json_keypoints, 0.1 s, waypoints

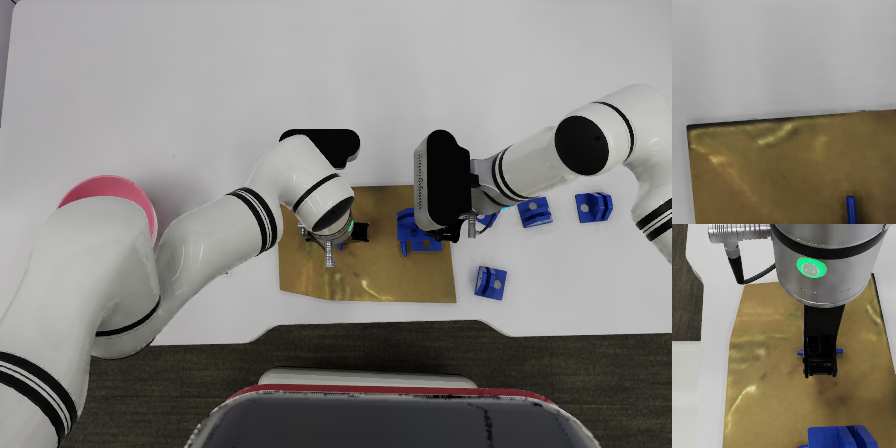R 315 -75 103, 0 36 -93, 100 1 0, 19. L 300 46 15, 4 -3 -100, 0 -100 3, 9. Camera 143 7 861, 21 5 -98, 1 -100 -5
{"right": {"points": [314.9, -117.7, 215.5, 295.2, -74.9, 103.5, 334.2, -74.7, 103.5]}, "left": {"points": [295.5, 50.1, 134.9, 300.1, 31.6, 15.6, 300.2, 60.5, 14.6]}}

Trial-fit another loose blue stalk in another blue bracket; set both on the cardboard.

{"right": {"points": [314.7, -117.9, 215.2, 304.5, -74.9, 103.2, 324.5, -74.8, 103.2]}, "left": {"points": [294.2, 47.2, 135.1, 298.2, 24.2, 16.0, 298.3, 60.7, 14.6]}}
